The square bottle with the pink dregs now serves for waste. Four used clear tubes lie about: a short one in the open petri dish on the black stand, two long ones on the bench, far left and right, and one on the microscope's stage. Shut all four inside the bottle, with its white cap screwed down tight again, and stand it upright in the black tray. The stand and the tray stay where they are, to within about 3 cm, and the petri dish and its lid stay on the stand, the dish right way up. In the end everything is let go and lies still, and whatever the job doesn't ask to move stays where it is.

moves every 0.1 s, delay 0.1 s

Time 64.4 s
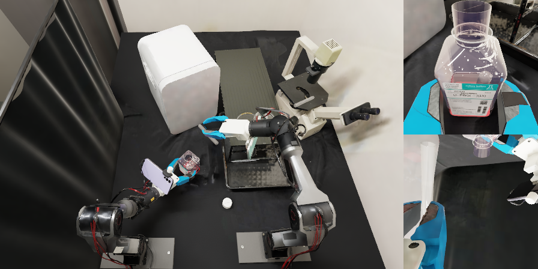C559 R497694375420554527467500405010 L480748357561541568575499434080

L501499500500500500460
L503488502499500497490
L506478503498500494490
L511474505496499489490
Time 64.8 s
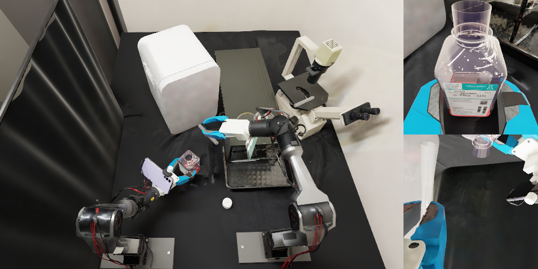C559 R497694375420554527467500405010 L480748357561542568575497434080

L517471507496500485490
L520468510497499482490
L522467509497500481490
L524466508497500480490
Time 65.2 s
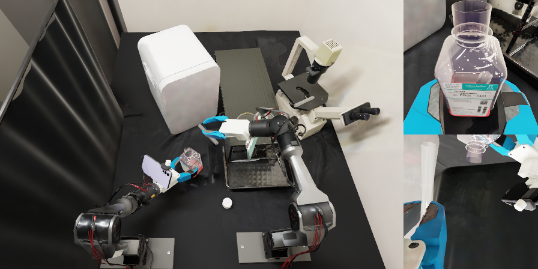C559 R497694375420554527467500405010 L483745359563540566576482438080

L524466507496501479490
L524466506495502479490
L524466506495502479490
L518471504498502485490
